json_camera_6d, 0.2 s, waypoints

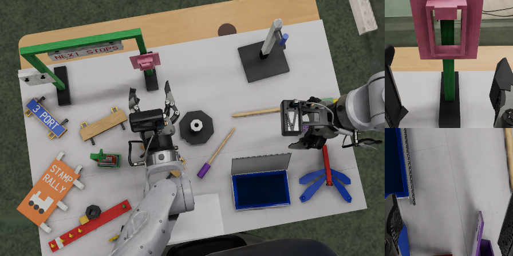R 218 3 1056, -59 21 78, 0 -96 27, 76. L -94 -89 1071, -19 -97 17, 98 -18 4, 66. Camera 1186, 0 -17 -99
{"right": {"position": [0.218, 0.003, 1.056], "rotation": [-0.806, -0.160, -0.570, 0.004, -0.964, 0.266], "gripper": 0.076}, "left": {"position": [-0.094, -0.089, 1.071], "rotation": [0.006, -0.174, -0.985, 0.982, -0.183, 0.038], "gripper": 0.066}}

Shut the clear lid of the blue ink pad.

{"right": {"position": [0.192, 0.015, 1.053], "rotation": [-0.869, -0.124, -0.479, -0.051, -0.941, 0.336], "gripper": 0.076}, "left": {"position": [-0.094, -0.089, 1.071], "rotation": [0.004, -0.174, -0.985, 0.982, -0.183, 0.037], "gripper": 0.066}}
